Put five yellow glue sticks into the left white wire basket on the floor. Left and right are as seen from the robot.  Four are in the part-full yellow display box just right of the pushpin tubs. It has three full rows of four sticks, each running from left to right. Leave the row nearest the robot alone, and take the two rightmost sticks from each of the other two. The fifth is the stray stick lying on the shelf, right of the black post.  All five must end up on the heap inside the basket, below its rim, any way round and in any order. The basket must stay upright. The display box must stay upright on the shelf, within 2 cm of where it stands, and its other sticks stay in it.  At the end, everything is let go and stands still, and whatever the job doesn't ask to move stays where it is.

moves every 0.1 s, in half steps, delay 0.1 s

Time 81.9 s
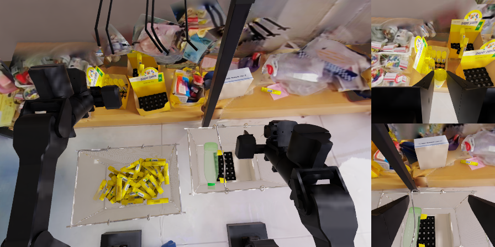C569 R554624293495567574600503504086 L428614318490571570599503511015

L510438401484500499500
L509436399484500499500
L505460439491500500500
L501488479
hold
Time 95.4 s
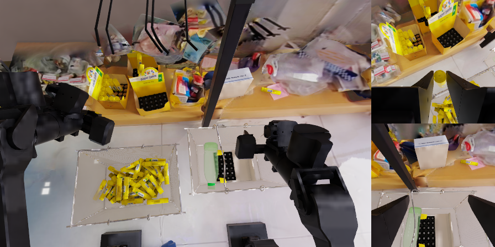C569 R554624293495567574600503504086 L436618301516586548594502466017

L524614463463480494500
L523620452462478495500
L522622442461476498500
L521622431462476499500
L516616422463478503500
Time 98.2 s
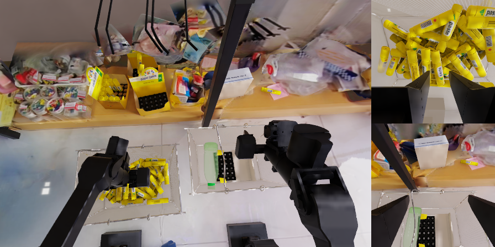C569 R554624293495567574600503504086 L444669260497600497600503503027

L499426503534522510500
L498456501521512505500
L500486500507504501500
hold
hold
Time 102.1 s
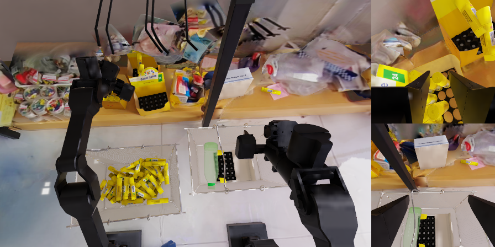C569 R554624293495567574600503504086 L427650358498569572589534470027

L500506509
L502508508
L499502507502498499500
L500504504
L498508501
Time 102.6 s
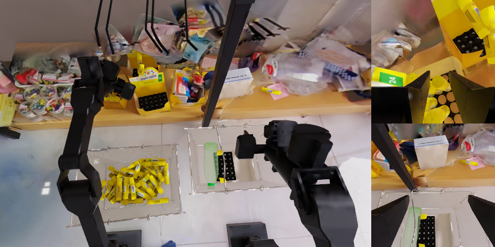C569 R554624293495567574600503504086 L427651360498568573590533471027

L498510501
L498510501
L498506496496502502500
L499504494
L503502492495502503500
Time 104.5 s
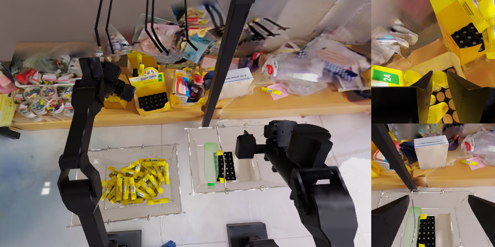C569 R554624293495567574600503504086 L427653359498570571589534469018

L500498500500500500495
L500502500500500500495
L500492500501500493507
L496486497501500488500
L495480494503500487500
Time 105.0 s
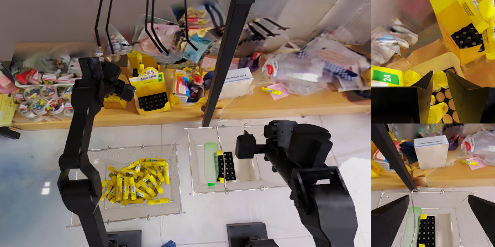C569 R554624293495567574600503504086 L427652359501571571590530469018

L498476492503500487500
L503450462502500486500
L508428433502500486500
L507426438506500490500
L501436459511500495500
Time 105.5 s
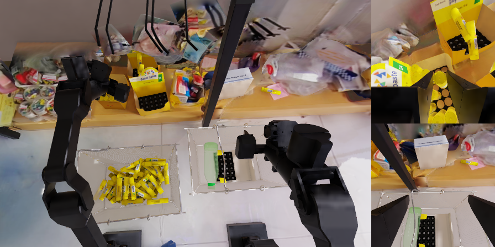C569 R554624293495567574600503504086 L427639349507568573593521471017

L500444469510500497500
L501444470510502497500
L501440445504500498500
L507442420497498499500
L507442409493496499500
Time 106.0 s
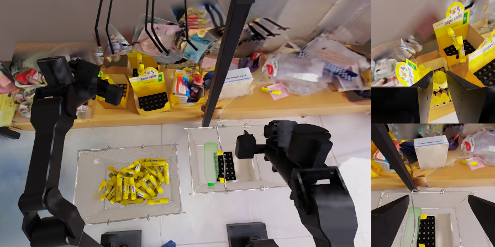C569 R554624293495567574600503504086 L427625337509565576594521472017

L506442411493496499500
L507442409493496499500
L506444410493496499500
L506444410493496499500
L508444410491496500500
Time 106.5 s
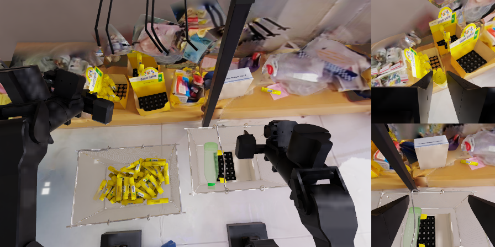C569 R554624293495567574600503504086 L429609315507569572594519473017

L507442409493496499500
L506440410493496499500
L504464446
L502488481
hold
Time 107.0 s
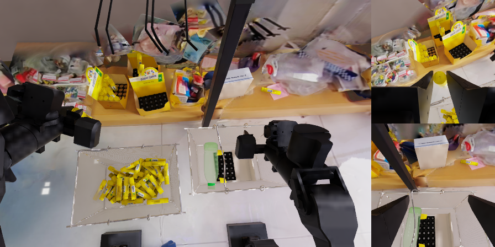C569 R554624293495567574600503504086 L430598299505572569595518475017

hold
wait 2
L503510501497500499500
L507530501491498496500
L519562502481496489500
L528590497473492487500
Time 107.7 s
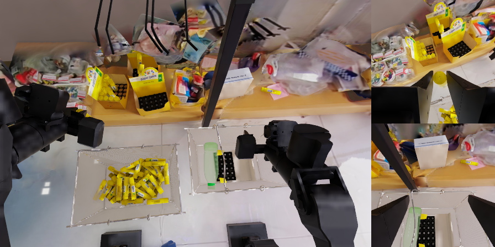C569 R554624293495567574600503504086 L432604299506576564596513475017

L535616489466488486500
L540634477459486485500
L542646463455484487500
L545652448453482491500
L544652433450482494500
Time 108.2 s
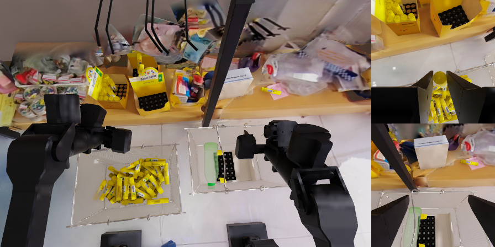C569 R554624293495567574600503504086 L442638291509594534599496486017

L537644418453482499500
L530634409454482503500
L523618405458482506500
L515596410464484509500
L508576419471488508500
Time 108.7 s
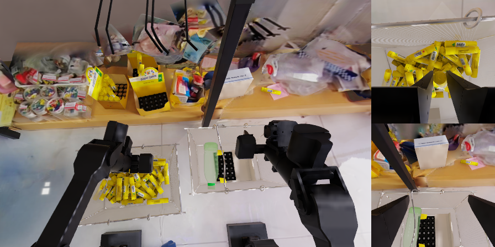C569 R554624293495567574600503504086 L449668268502600498600498503017

L504554437479490506500
L501530462487494505500
L501512484
hold
hold
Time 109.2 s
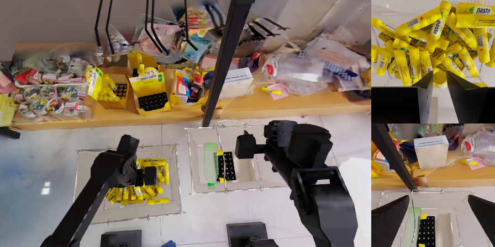C569 R554624293495567574600503504086 L450675260499599487600502507017

hold
hold
L500500500501500502514
L500500500501500502513
L500500500500500500506
hold
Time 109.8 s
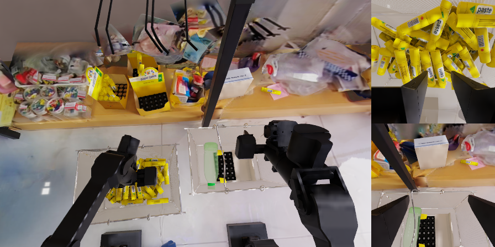C569 R554624293495567574600503504086 L449675260498599487600503507028

hold
hold
hold
L490452507510492502500
L482406514521484505500
L478382518526480507500
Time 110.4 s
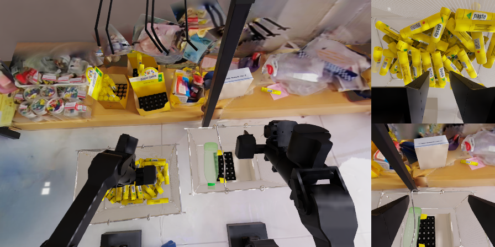C569 R554624293495567574600503504086 L448666261498600494599503512028

L477384516524480508500
L478384518526482507500
L477384516524482508500
L445404515522484507500
L414424512518484504500
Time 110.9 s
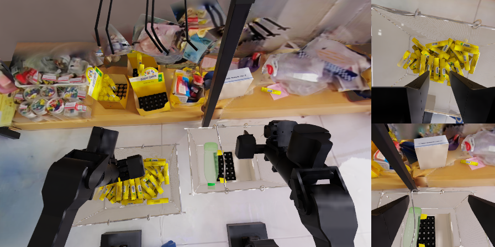C569 R554624293495567574600503504086 L441639265490599514595505529028

L401436512518486504500
L402434514518486504500
L403434513518488504500
L403436511518488504500
L403436511519486506500
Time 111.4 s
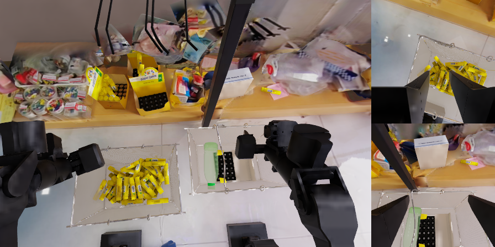C569 R554624293495567574600503504086 L416623269484595528591503541028

L403434511519486506500
L401436512518486504500
L401436512518488504500
L443462507511494503500
L483486502
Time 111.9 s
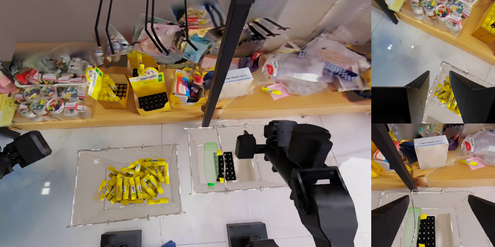C569 R554624293495567574600503504086 L393609272477589540586499551028

hold
hold
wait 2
R500500504
R505500518499498498500
R510498537497494495500
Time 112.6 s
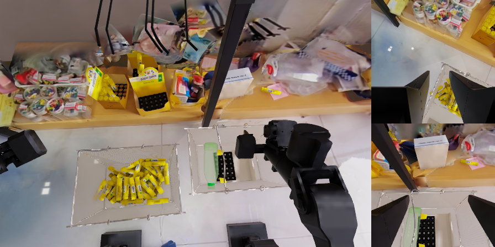C569 R554624294495568574600503504086 L394609273478589539587499550028

R518500558498490492500
R524504573498488492500
R531512587497486490500
R541520598497484490500
R551530604497482490500
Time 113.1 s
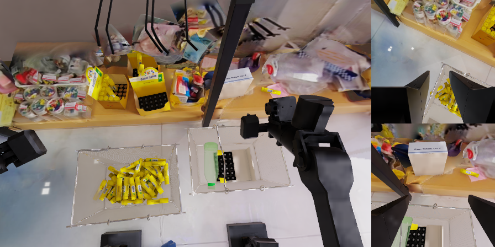C569 R561627313492570571599496515086 L394609273478589540587499550028

R563540605497482490500
R571548603499480489500
R577560598499482489500
R580568587500482491500
R579570576501484493500
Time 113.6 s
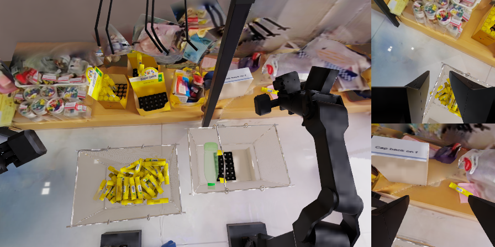C569 R579641338486572568595490531086 L394609273478589540587499550028

R575572563502484495500
R568566550504486494500
R558558538504490494500
R544542525502492495500
R525524514
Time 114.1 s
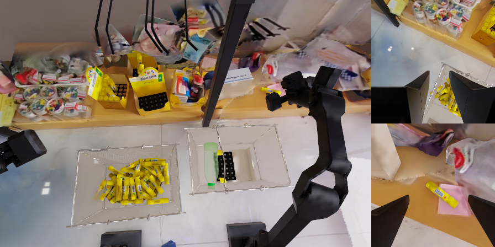C569 R595658350482572567590486540086 L394609273478589539587499550028

R510508506
hold
hold
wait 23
R499510507499502503495
R497518513497504504495
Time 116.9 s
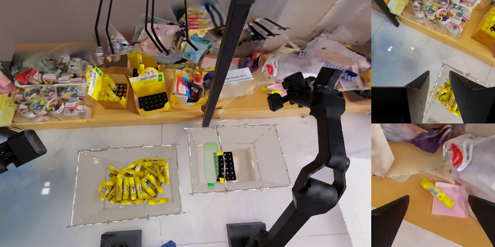C569 R596659351481572567590486541081 L394609273478589539587499550028

R499522516496508505492
R498520514496506505492
R497518513497506504492
R499518512497504504500
R499516512497504504500
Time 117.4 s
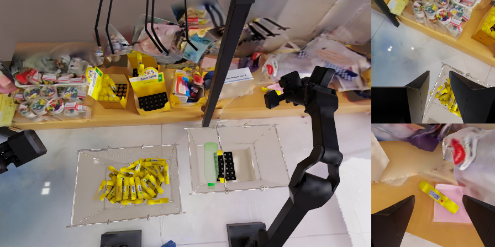C569 R596663354482573566592489537071 L394609273478589539587499550028

R500512509497504504500
R500512509497504504500
R499514507
R499512507498504501500
R498512505
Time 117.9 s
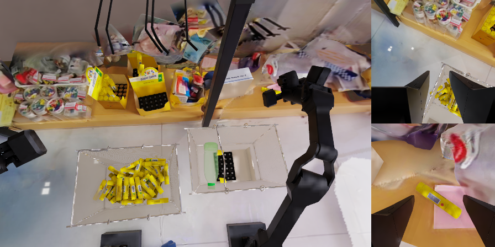C569 R595666356482574565594492534071 L394609273478589539587499550028

R500508504
R500510504
R499512503
R500510504
R499506503
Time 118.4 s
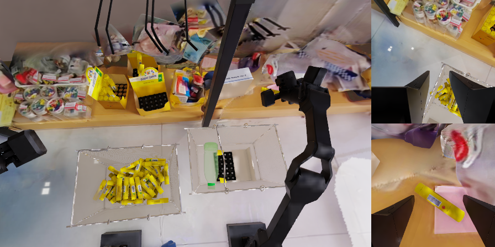C569 R595668357483574565594492533071 L394609273478589539587499550028

R499508503
R499510503
R500510504
R499512503
R500508504
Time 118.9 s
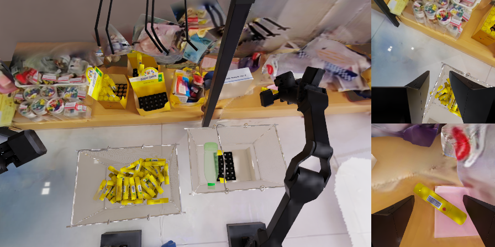C569 R595670358483574565594492533071 L394609273478589539587499550028

R499508503
R500504500500500500495
R500504500498500501495
R500502500498500501492
R500500500500500500492
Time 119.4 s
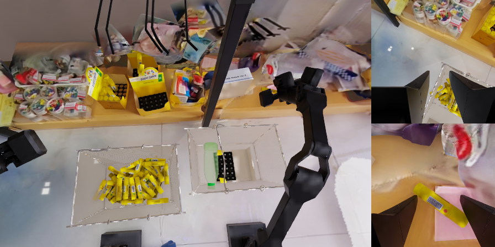C569 R595671358483574565594492534065 L394609273478589539587499550028

R500502500500500500492
R500502500500500500492
R500498500500500500492
R500502500500500500492
R500502500500500500492
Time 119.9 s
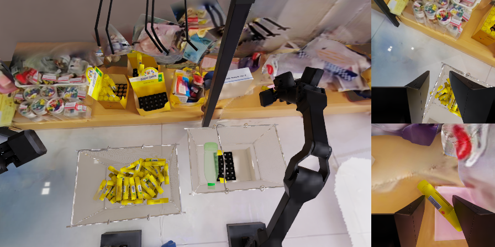C569 R595671358483574565594492533047 L394609273478589539587499550028

R500500500500500500492
R500502500500500500492
R500502500500500500492
R500500500500500500492
R499502498498500501492
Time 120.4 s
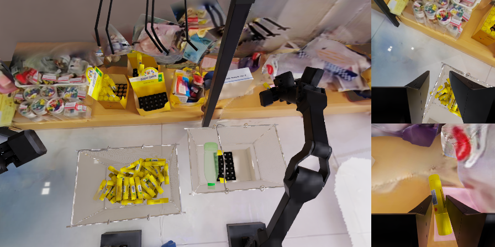C569 R595671358483574565594492534028 L394609273478589539587499550028

R500500500500500500492
R501496502502500499493
R500498500500500500495
R500498500500500500495
R500500500500500500493
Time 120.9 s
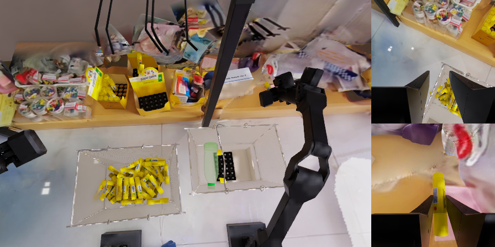C569 R595671358483574565594492533015 L394609273478589539587499550028

R500502500500500500495
R500500500500500500495
R500498500500500500506
hold
R501484497
